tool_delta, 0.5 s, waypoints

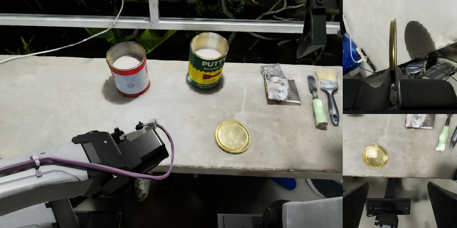R 272 274 288, 1 88 47, 100 -1 0, 87. L -203 502 190, -40 66 63, 34 75 -57, 6. Camera 586, -1 87 50, 100 1 0

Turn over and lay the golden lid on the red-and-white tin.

R500500500 L500494499503501499494
